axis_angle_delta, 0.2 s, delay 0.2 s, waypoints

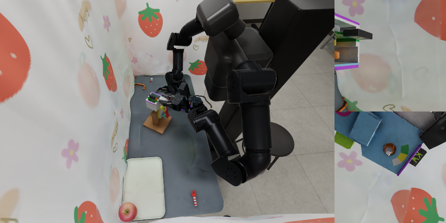R 312 -102 154, 79 53 30, 36 -81 47, 45. L 292 21 266, 81 -52 -25, -54 -84 0, 34. Camera 323 575 956, -5 -56 -83, -100 10 0

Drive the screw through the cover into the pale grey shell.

right position: -0.7 -0.5 -0.6; rotation: 0.43 0.72 -0.55 10.0; gripper: 4.5
left position: 0.0 0.0 0.0; rotation: 0.97 -0.13 -0.19 0.4; gripper: 0.0
